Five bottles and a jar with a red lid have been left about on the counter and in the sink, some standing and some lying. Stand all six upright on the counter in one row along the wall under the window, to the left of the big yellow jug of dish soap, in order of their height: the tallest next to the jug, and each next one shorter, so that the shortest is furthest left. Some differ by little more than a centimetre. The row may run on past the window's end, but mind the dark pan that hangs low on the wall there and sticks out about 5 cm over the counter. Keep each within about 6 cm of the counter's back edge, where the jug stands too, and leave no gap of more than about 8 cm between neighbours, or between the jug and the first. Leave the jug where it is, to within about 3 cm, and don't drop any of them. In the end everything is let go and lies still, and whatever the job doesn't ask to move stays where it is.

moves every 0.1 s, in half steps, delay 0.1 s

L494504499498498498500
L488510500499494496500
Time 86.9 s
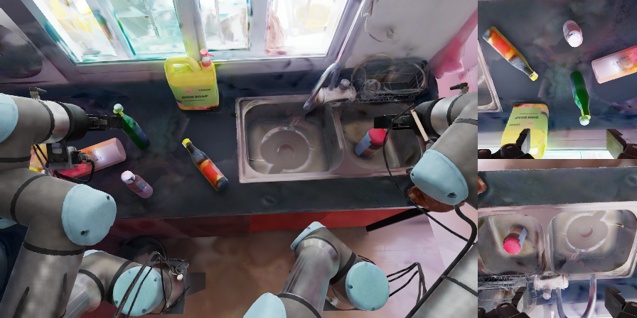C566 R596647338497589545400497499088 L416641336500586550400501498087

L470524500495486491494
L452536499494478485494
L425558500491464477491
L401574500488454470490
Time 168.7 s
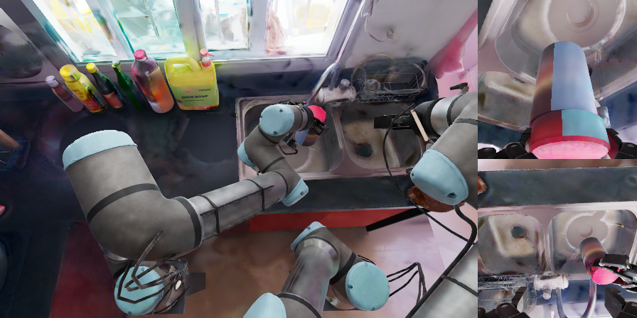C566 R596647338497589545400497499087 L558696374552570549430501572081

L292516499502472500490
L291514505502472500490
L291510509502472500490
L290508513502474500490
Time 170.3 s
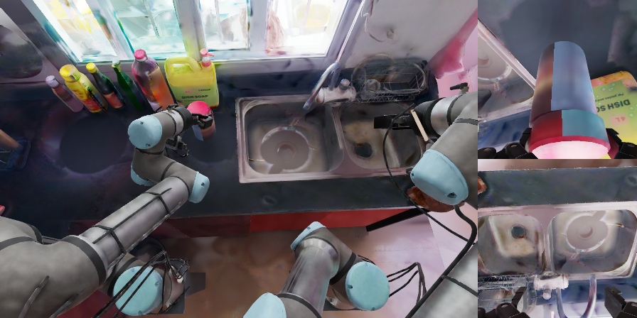C566 R596647338497589545400497499087 L459696382528569566408499539081

L296508512496482501490
L296506514498482502490
L296506514498482502490
L296508512498482500490
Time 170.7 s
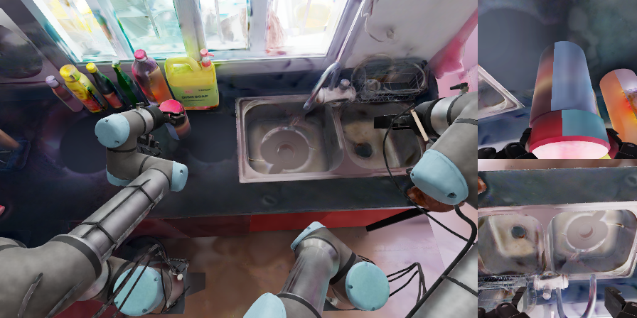C566 R596647338497589545400497499087 L435696384522570568405499532081

L294508511498482500490
L294508511498482500490
L294508511498480498490
L294508513500480498490
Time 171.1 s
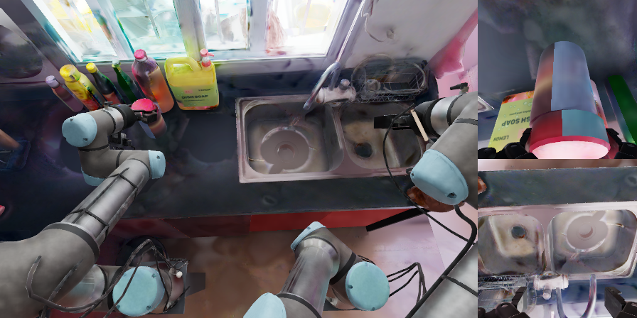C566 R596647338497589545400497499087 L410697385517571569403499525081

L294508513500480498490
L294506515500480498490
L294506515500480498490
L292506515500482498490
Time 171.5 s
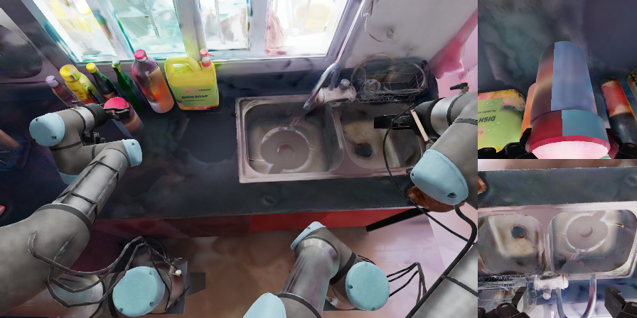C566 R596647338497589545400497499087 L385697387512570570401500517081

L292506515500482498490
L294504517500482498490
L294504517498484498490
L293504521498484500490
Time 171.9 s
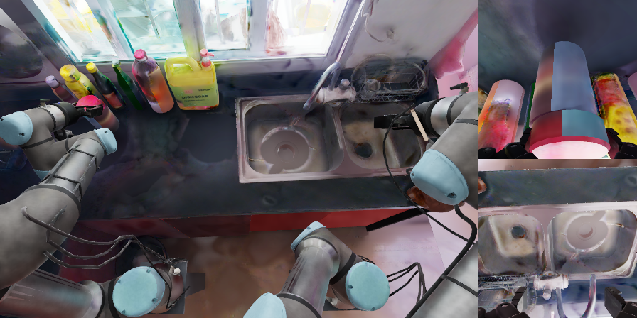C566 R596647338497589545400497499087 L361697390507569572400500509081

L295502521496486501490
L296504528496486501490
L298506530495486503490
L300510540495488503490
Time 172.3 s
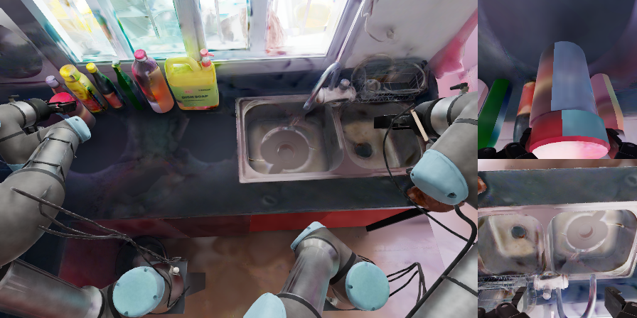C566 R596647338497589545400497499087 L336696393502570571400500503081

L303516549495488503490
L311526562496490501490
L320536575496492501490
L341546584498494500490
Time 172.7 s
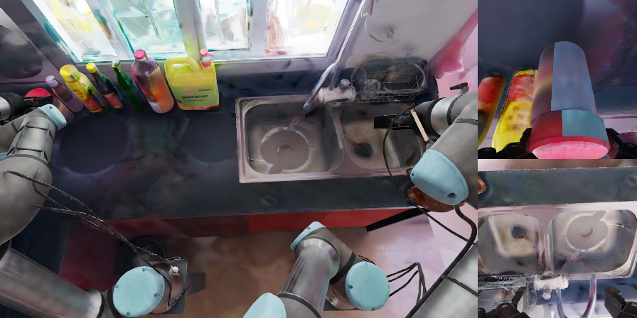C566 R596647338497589545400497499087 L313697400498571570400498498081

L360554589498494498490
L391554584
L414554579501496496490
L441546562
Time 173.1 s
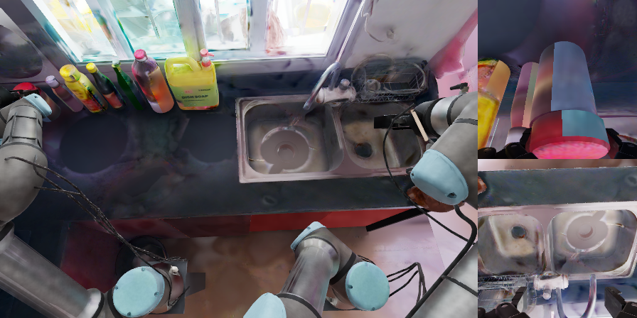C566 R596647338497589545400497499087 L297702410496571570400498496081

L459538547
L475528531
L488522516
L493516509
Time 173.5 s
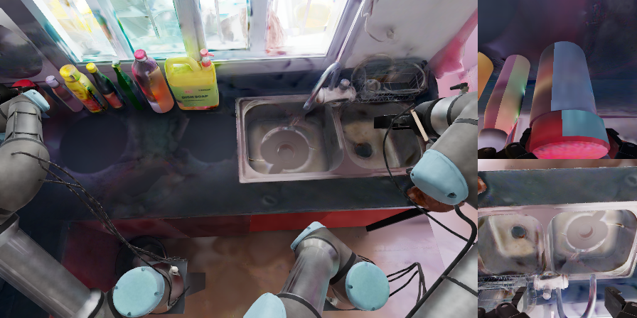C566 R596647338497589545400497499087 L292706416496571570400499495081

L497512504
L498510502
L500510500
L500510500
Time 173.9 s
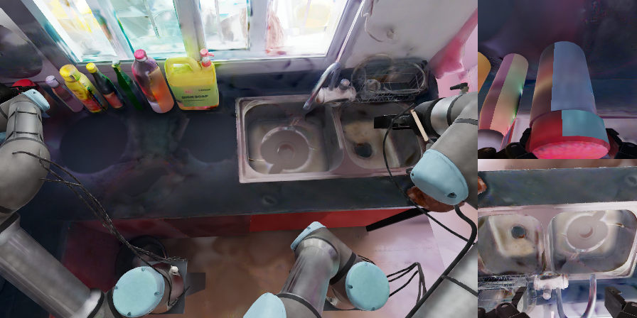C566 R596647338497589545400497499087 L292706416496571570400499495081

L500508498
L500504498
hold
hold
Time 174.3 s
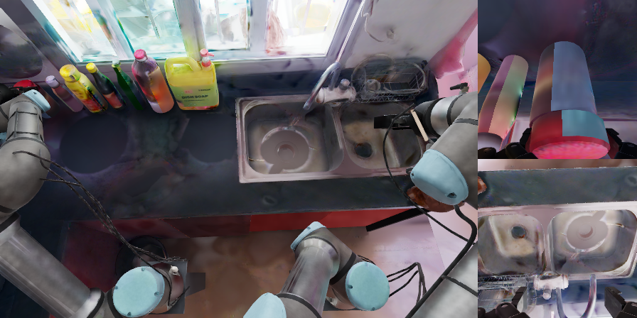C566 R596647338497589545400497499087 L291708416497571570400500495081

hold
L501500506
L500502512
L501510524
L499520534
L500526530
L499530524502500500490
L500528516
